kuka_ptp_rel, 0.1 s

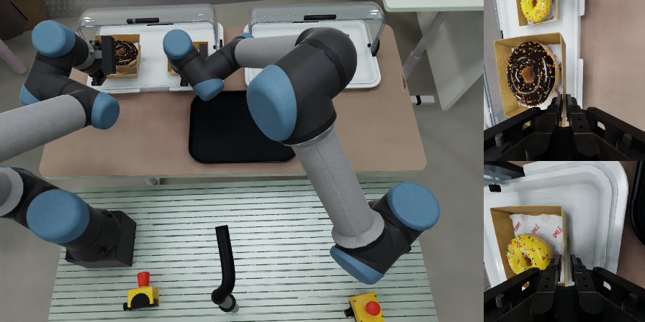R joints -140 -45 85 -153 -101 127, 544 166 40, 42 9 -90, -91 0 -42, 14. L joints -208 -102 139 -151 -78 65, 457 377 172, 45 0 -89, -89 0 -45, 7. Camera -225 -24 975, 42 1 -91, -2 -100 -2

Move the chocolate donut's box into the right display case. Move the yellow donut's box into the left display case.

R: PTP_REL {A1 0.01, A2 -0.17, A3 0.03, A4 0.21, A5 0.01, A6 0.01}
R: GRIP(14.1)
L: GRIP(7.1)
